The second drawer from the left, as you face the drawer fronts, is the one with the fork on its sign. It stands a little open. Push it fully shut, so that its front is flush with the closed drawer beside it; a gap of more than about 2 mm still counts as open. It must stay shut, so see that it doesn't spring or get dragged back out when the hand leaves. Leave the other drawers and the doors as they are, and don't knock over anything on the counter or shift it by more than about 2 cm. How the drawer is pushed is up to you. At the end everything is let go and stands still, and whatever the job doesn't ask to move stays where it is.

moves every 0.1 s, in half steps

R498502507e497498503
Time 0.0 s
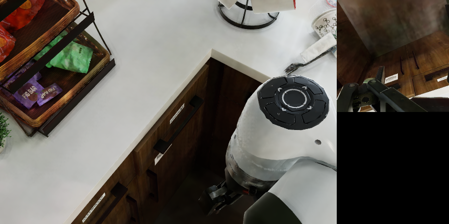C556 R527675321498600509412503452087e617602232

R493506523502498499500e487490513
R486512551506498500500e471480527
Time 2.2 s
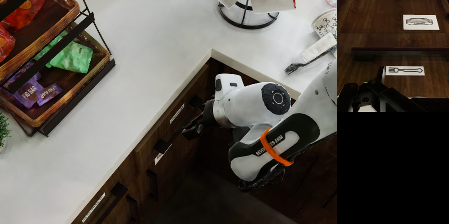C556 R513749409453581536440500420087e590621334

R489526525508496516500e519554542
R490508520507496508500e512532523
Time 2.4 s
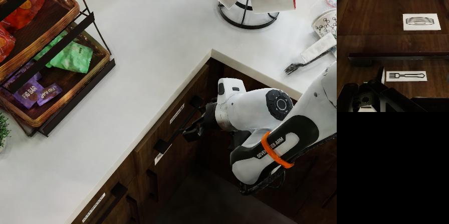C556 R513752409450579536440499420087e592624337

R491496518506496504500
R493490515505496502500
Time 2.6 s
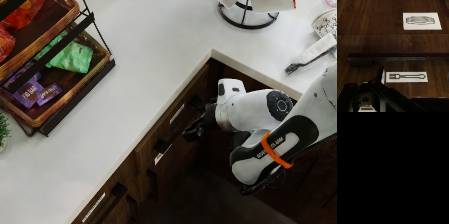C556 R512752410449578537441499420087e592626338

R494490515
R498494513
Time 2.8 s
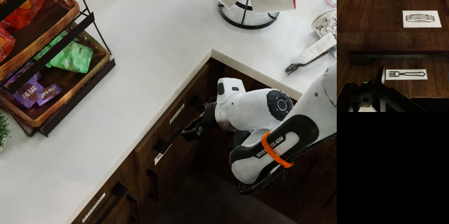C556 R512752410448577537441499419087e593626338

R500496513
R499498511
R499498511
R499498511
R499498511
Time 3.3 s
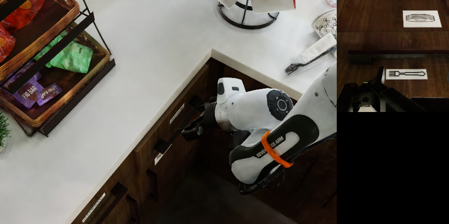C556 R511752410448577537441499419087e593626338

R499498511
R501498510
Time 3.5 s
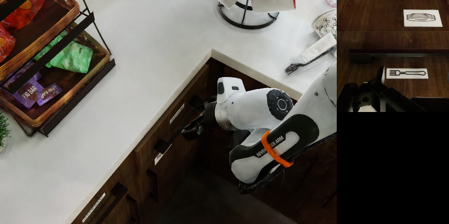C556 R511751410448577537441499419087e593626338

R501500508
R501500504
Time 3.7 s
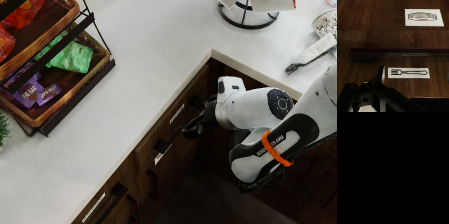C556 R512751411448577537441500419087e593626338

hold
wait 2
R479504513
